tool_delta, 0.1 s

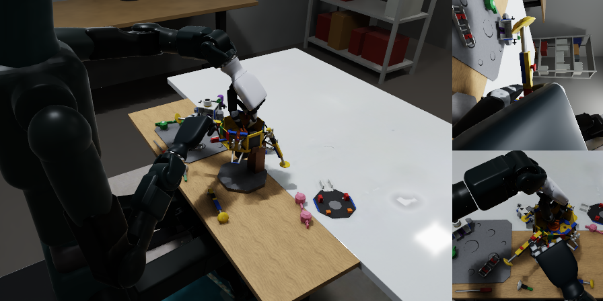R -65 559 920, 26 23 94, 13 -97 20, 11, tips -31 66 212, -23 95 206, -28 67 143, -46 80 131, -69 90 130. L 45 563 890, -6 96 -26, 98 1 -20, 3, tips 10 82 216, 3 108 212, 16 74 153, 34 84 140, 58 94 142. Camera 747, 0 58 81, 100 1 0

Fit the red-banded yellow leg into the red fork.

R500498500500500500489t500500500i500501500m500500500 L500498506501500500497t500500500i500500500
